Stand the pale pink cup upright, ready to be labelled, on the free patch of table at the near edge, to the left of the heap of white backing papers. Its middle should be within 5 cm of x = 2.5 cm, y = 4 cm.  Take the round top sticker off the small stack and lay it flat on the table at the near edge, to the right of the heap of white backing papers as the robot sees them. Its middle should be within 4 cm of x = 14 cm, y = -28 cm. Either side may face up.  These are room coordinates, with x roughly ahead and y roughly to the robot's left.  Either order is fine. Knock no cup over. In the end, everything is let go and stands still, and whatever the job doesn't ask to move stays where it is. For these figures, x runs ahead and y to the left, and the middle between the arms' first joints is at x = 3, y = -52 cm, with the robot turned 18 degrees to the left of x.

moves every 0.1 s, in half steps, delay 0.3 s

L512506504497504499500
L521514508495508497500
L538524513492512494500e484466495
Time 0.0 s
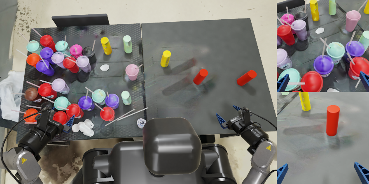C572 R615755306466557574591501541101e604728201 L410726298528558576594501465102e415718197

L549530515489516491500e477454495
L566544514484522490492
L574546520482524489492
L579546522482526489491e454462540
L581546522482528489495e453456549
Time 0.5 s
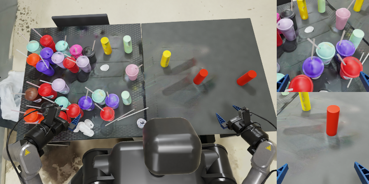C572 R615755306466557574591501541101e604728201 L419731301539561569589494456100e411712198

L580550513478528490493
L583546515479526492495
L584544512477526495493
L583544510476528497495
L582540507475528502500
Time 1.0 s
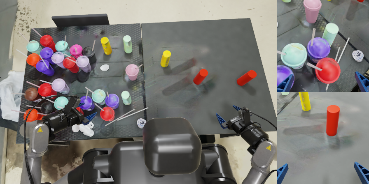C572 R615755306466557574591501541101e604728201 L439743306558567547576477439088e400705211

L581538503477528506500
L580536499476526510500
L579536497475526514500
L578536495478524518500
L578536495482520516500
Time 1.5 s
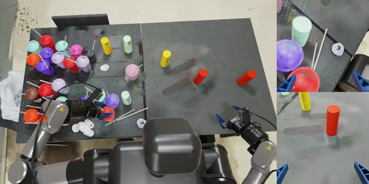C572 R615755306466557574591501541101e604728201 L460754307565574517561463430082e394699236

L568534494485516513500
L558532498489512512500e533516575
L540524499494508508500e522496554
L525516500496506506500
L513508500
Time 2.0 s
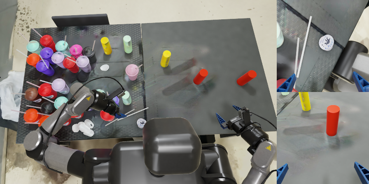C572 R615755306466557574591501541101e604728201 L478764306555583492555457428082e399706261

L506502500
hold
hold
L508508497500502506500
L516516492500504513500
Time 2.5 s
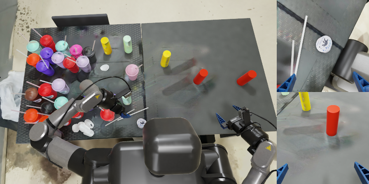C572 R615755306466557574591501541101e604728201 L482767305552585488554457427082e403706269

L532528487500508519487
L539540485499510523487e541498560
L551554481502512527483e558500574
L552566479504514532489
L560560470509514535494
L560552470516512537500
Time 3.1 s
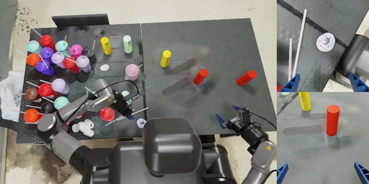C572 R615755306466557574591501541101e604728201 L489775303537592486557466425068e411708279

L551546470516514530500e600500562
L542546474514512525500e592492550
L523552488513508519500
L517556488508506512500
L506546494504502507500
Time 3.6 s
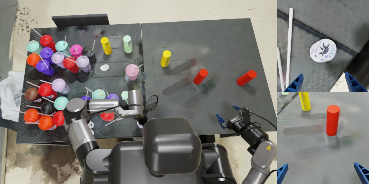C572 R615755306466557574591501541101e604728201 L502789297507600494557491418061e433712294

L502536493e521486512
L501520497e511478513
L497504503
hold
hold
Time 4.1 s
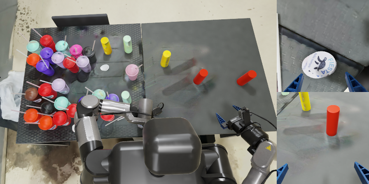C572 R615755306466557574591501541101e604728201 L505800295500600500555500416061e444714298

hold
L500506500
L500514500
L500518500e511484509
L500518500e513478513
L497514505
L498516501
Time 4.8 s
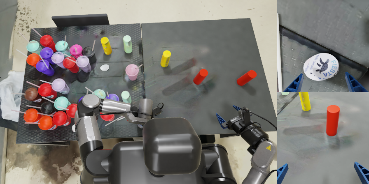C572 R615755306466557574591501541101e604728201 L505802295500600500555500416060e445713299

L500518500
L499518498e510492505
L500516500e513488506
L499514503
L500510500
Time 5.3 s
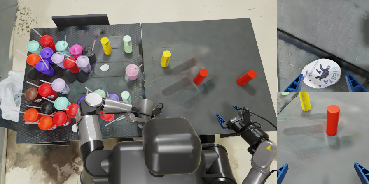C572 R615755306466557574591501541101e604728201 L505806295499600500555500416060e447711300

hold
L499502498500500500480
L499500498500500500480
L499500498498500501488
L499502498498500501491
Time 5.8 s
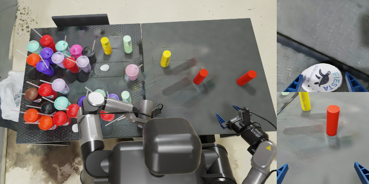C572 R615755306466557574591501541101e604728201 L505808296499600500555501416056e448710301

L499500498500500500491
L499500498500500500492
hold
hold
hold
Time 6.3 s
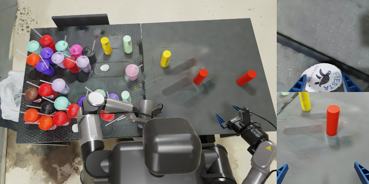C572 R615755306466557574591501541101e604728201 L505808296499600500555500416050e448710301

hold
L500494500
L500486500
L501480502
L503478508
L502476506
L502476506e501472510
L503474508e503470509
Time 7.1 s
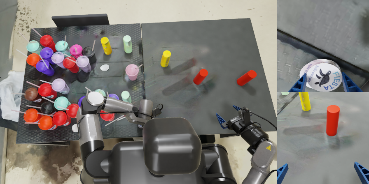C572 R615755306466557574591501541101e604728201 L505806295499600499555500416050e448709301

L501474508
L502476506
L504478505
L502486506
L502492506
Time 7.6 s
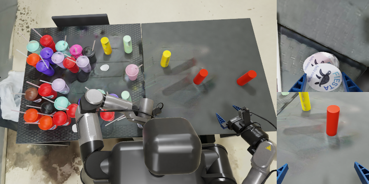C572 R615755306466557574591501541101e604728201 L505801295499600499555500416050e448704302

L502496506
L502496506
L502496506
L501498504
hold
hold
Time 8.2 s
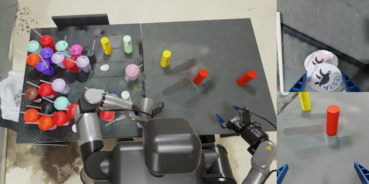C572 R615755306466557574591501541101e604728201 L505799295499600499555500416050e447703303

L491500499500508500490
L480500496499514498490
L462508494499522498490
L451514493499530498490
L438518491500538500490
L430520492500542500490
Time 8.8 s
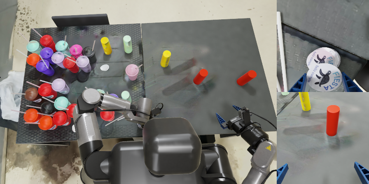C572 R615755306466557574591501541101e604728201 L502799295500600500548500412050e444702302

L424510481498544501490
L424500473498544501490
L426498468501542502490e434496465
L427500465501540502490e432504459
L441514463498532501490
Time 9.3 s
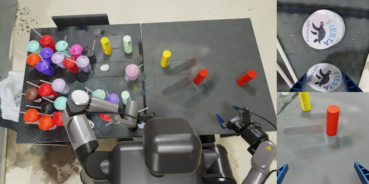C572 R615755306466557574591501541101e604728201 L486801293501600500513499401050e432698299

L452526470501526502490
L469532477499516503490
L484534482498508501490e480542473
L494530494e482546470
L496526493
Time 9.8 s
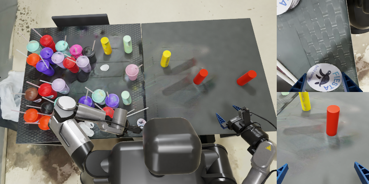C572 R615755306466557574591501541101e604728201 L472804286499600501482501402050e420698291

L499514498
L501506497
hold
hold
hold
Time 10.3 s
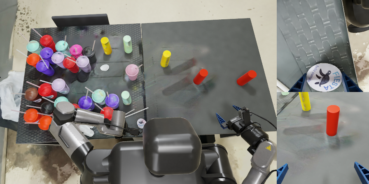C572 R615755306466557574591501541101e604728201 L470809285499600501480501402050e417705287

L501502497498500501514
L501502497498500501513
L500500500500500500509
Le492510490
L500488500e490506489
L501476497
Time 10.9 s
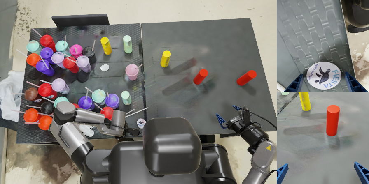C572 R615755306466557574591501541101e604728201 L470810284499600500480500402060e417705287

L500468500
L499466503
L499464504
L501462504
L501466504
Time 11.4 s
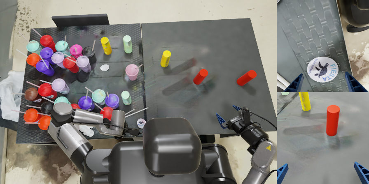C572 R615755306466557574591501541101e604728201 L470805284499600500480500402061e416703286

L499474504
L499486503
L499494503
hold
hold
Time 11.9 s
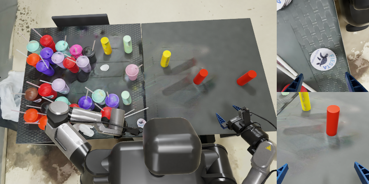C572 R615755306466557574591501541101e604728201 L470798284499600500480500402061e414699287

L502484506
L503468508501498497500
L508456525508488491506
L512454536510480486506
L518456553514474479510
L519458563517468475507
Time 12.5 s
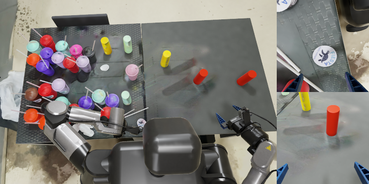C572 R615755306466557574591501541101e604728201 L471793285501600501482501402062e413696286

L516454566519466475510
L516452566519466475507
L514450567519468475509
L514448567520468477506
L513456571519468475510e481504468
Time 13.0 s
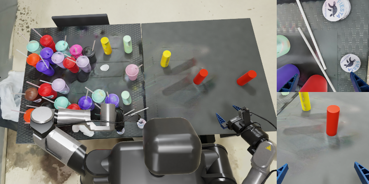C572 R615755306466557574591501541101e604728201 L475782300519597517510516402076e405688278

L516464573519470475507e485518473
L514480575517466473510
L519488578517466473507
L519500582515468474506
L521506584513470475500
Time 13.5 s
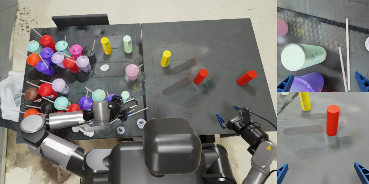C572 R615755306466557574591501541101e604728201 L480771318532585541543525414090e401688271

L514510588511470477500
L513508590512470479500e523580505
L504504589506464479500e527578506
L496502583499460477500
L490496577497462478500
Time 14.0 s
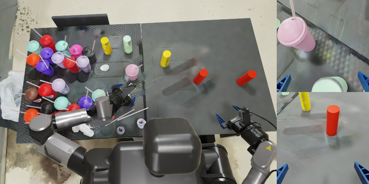C572 R615755306466557574591501541101e604728201 L485770340535571561571522433097e404699273

L488496565493462479500
L493506555492470484500e535558505
L502514552496480487500e540564501
L502524537495486491500
L503522528497494497500
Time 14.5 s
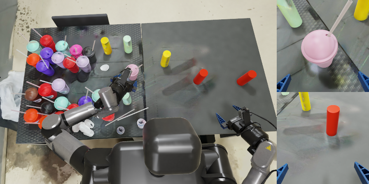C572 R615755306466557574591501541101e604728201 L484770360526567570592506460097e411712276

L503510516
L499506503e507514496
Le504514492
hold
hold
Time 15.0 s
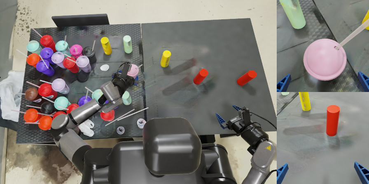C572 R615755306466557574591501541101e604728201 L485774367524567570595500467097e417720277

hold
L503508509
L508516518
L513520525
L513524527
L511526528e530522507
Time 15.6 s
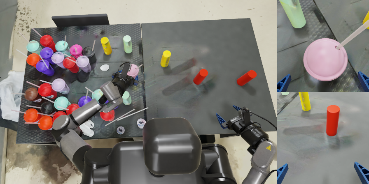C572 R615755306466557574591501541101e604728201 L485775368524567570595500468097e419723277

L511526526e530522507
L508524525
L508522525
L509518520
L508516516
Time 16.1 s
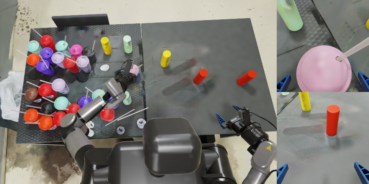C572 R615755306466557574591501541101e604728201 L488781375524567570595500468097e425726280

L503510509500500500469
L501504502500500500469
L500500500500500500481
L500500500500500500489
L500500500500500500489
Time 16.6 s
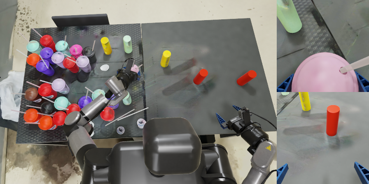C572 R615755306466557574591501541101e604728201 L489785379524567570595500468082e429727282

L500500500500500500489
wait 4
L497486499
L495470497
L480450490500496500490
L468440481502492499490
L448434469502490499490
L434432459501488502490
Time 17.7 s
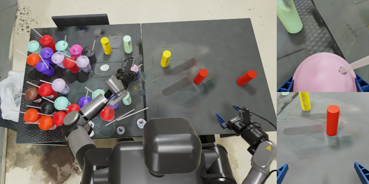C572 R615755306466557574591501541101e604728201 L488781378523567570595500468079e427726281

L424432454501486502490e445484455
L426434449500486500490e449488447
L424436447499486498490
L424432449502488499490
L424428449503490501490
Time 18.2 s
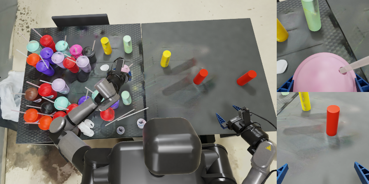C572 R615755306466557574591501541101e604728201 L474764368516567572598501478079e415720274

L428426448500492500490e452456444
L432422447e455452439
L434418446
L433420444
L434424442501502502490
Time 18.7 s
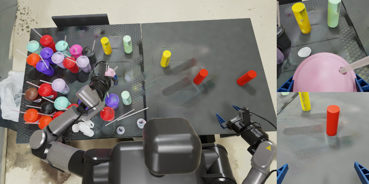C572 R615755306466557574591501541101e604728201 L455747355510567573599500487079e401709260

L429442431501504502490
L422458425501504502490e499516382
L419488415e519562380
L423504414501500497490
L429526412
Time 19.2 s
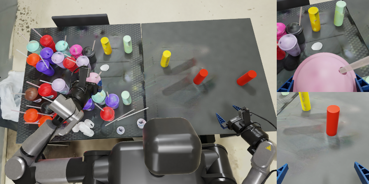C572 R615755306466557574591501541101e604728201 L439728339512567573599501483079e393695238

L431538413
L438548413499494498490
L438552415499490498490e576528397
L440558414497490499490e581518406
L440562414497488499490
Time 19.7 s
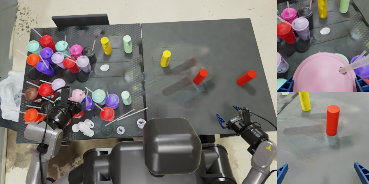C572 R615755306466557574591501541101e604728201 L421733317513567574598501481079e404711209

L444562420499486498490
L446562421499486498490
L448562425499486496490
L449560428501486496490
L458552442501486497490
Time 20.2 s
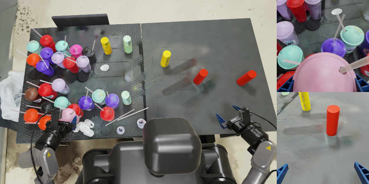C572 R615755306466557574591501541101e604728201 L406748296507567574599502489078e424718188

L465544452499486498490
L477530468499492498490
L484522476499494498490
L494510489
hold
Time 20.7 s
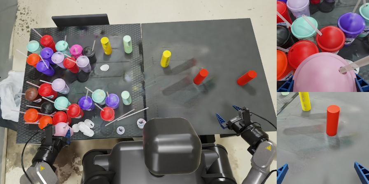C572 R615755306466557574591501541101e604728201 L395761281499567574600501500078e438721182

hold
hold
L489512499
L478522497
L465536495
L456544494502502499490
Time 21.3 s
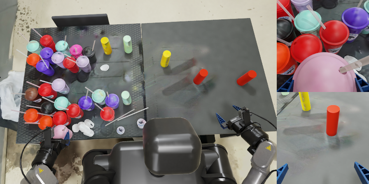C572 R615755306466557574591501541101e604728201 L393763278498567574600500502079e439721182

L450550495
L447552499
L466550505
L482550508499498498490
L492538509
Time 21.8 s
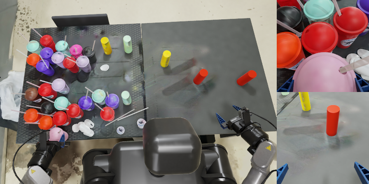C572 R615755306466557574591501541101e604728201 L382774276499567574600501501078e435725186

L498526507
L499518504
L499518504
L499510503
L501504502
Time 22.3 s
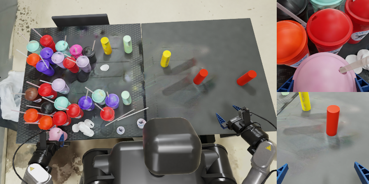C572 R615755306466557574591501541101e604728201 L379783277498567574600500502079e433728191

hold
hold
L501500502500500500520
L500500500500500500520
L500500500500500500514
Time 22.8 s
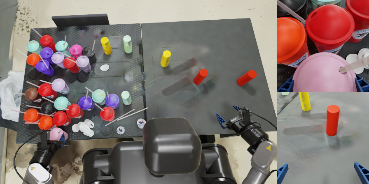C572 R615755306466557574591501541101e604728201 L378785277498567574600500502079e433729191

hold
L502492493
L501486485
L498478473
L498472469
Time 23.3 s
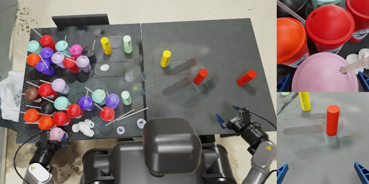C572 R615755306466557574591501541101e604728201 L379785277499567574600500502097e433729191

L499470466
L499472466
L499472465
L499470466
L499472466
